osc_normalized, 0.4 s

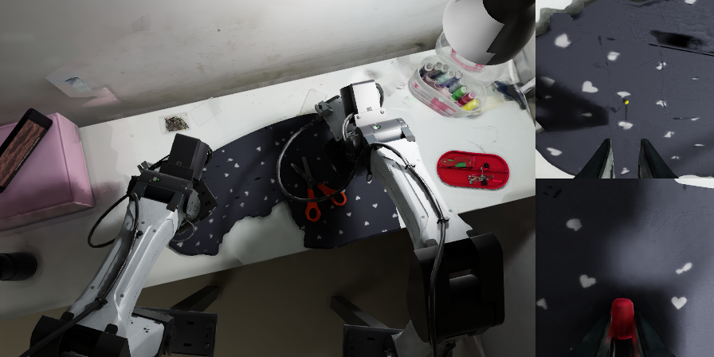R 384 -96 22, 15 12 -98, 60 -80 0, 14. L 233 188 47, -1 0 -100, 64 -77 -1, 18. Camera 175 37 910, 15 1 -99, 8 -100 0

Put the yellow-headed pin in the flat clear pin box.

[0.000, 0.000, 0.000, 0.000, 0.000, 0.000, 0.79, 0.001, 0.019, -0.042, 0.000, 0.000, 0.000, 0.65]
